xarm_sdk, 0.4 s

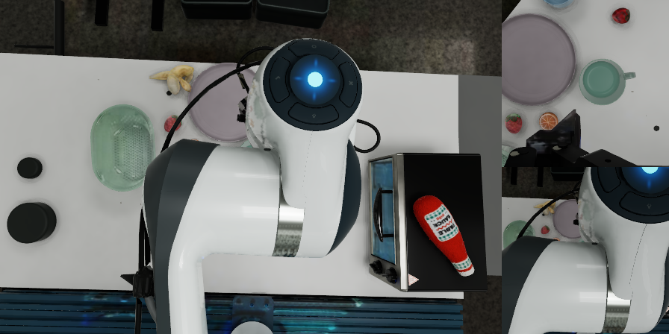R 554 0 447, 6 0 -100, -77 -64 -4, 83. Camera 458 44 1036, 8 -3 -100, 4 -100 3
arm.set_servo_cartesian([554.3, -0.4, 447.4, -177.4, -2.0, -50.5])
arm.set_gripper_position(850)

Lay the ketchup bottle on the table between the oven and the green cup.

arm.set_servo_cartesian([542.0, -33.1, 442.4, -177.6, -2.0, -44.9])
